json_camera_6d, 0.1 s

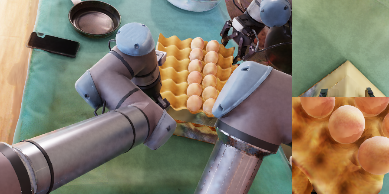R 279 -143 1125, -35 60 72, -54 -76 37, 63. L 23 23 951, 16 47 87, -63 -63 46, 52. Camera 909, 17 -59 -79
{"right": {"position": [0.279, -0.143, 1.125], "rotation": [-0.769, 0.261, -0.584, -0.539, -0.757, 0.370], "gripper": 0.063}, "left": {"position": [0.023, 0.023, 0.951], "rotation": [-0.763, 0.617, -0.191, -0.626, -0.633, 0.455], "gripper": 0.052}}

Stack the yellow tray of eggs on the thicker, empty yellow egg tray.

{"right": {"position": [0.293, -0.142, 1.128], "rotation": [-0.768, 0.260, -0.586, -0.539, -0.756, 0.370], "gripper": 0.025}, "left": {"position": [0.040, 0.021, 0.956], "rotation": [-0.767, 0.616, -0.181, -0.620, -0.637, 0.458], "gripper": 0.025}}
